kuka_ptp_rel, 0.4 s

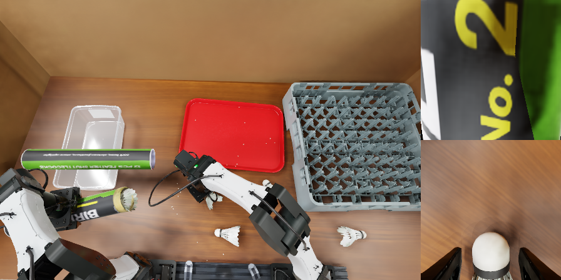R joints 50 127 93 -56 1 9, 262 69 21, -1 -2 -100, 65 -76 0, 45. L joints 54 90 69 -72 2 -48, 162 448 134, 0 -7 -100, 98 19 -1, 68. Camera 75 54 891, 41 0 -91, 3 -100 1

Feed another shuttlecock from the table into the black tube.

R: PTP_REL {A1 0.07, A2 -3.30, A3 -0.72, A4 -0.66, A5 0.14, A6 0.06}
R: GRIP(73.2)
L: GRIP(27.5)
